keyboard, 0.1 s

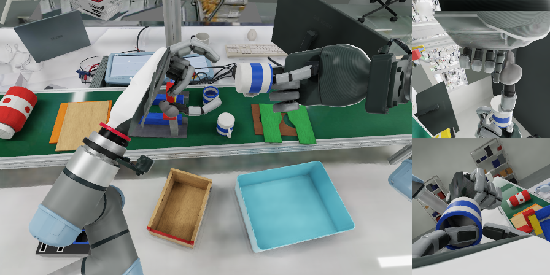R 120 316 361, -100 0 -4, -4 50 87, 3, tips -25 110 199, -22 129 203, -33 93 138, -54 91 136, -77 93 132. L 23 305 334, 100 0 7, -6 -50 86, 67, tips 5 85 205, 6 172 204, 21 107 130, 41 110 127, 63 116 119. Camera 825, 4 83 56, 100 -5 0

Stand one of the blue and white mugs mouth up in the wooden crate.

R> a4 f6 w1 x3 L> z8
